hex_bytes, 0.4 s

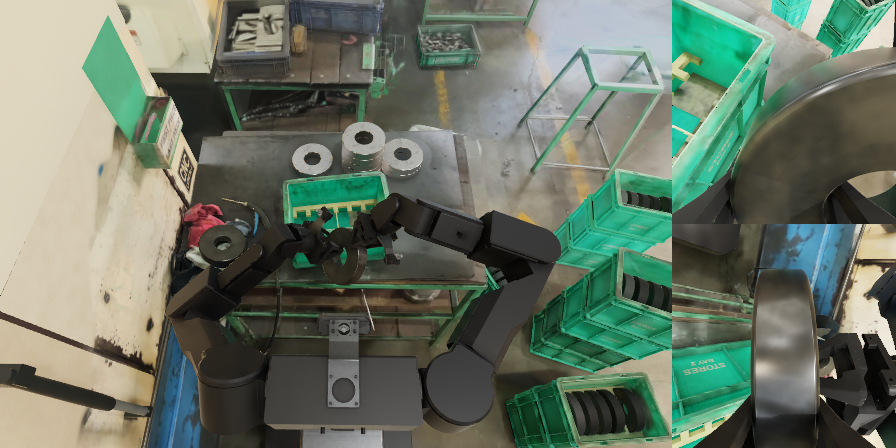R 51 904 476, -58 80 -15, -76 -60 -24, 32. L -5 959 508, 73 63 27, 48 -20 -85, 54. Camera 1245, 0 86 51, 100 0 0

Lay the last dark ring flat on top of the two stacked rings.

7EC8147D47FE7CB7FA41D7F5801800800800800DFA
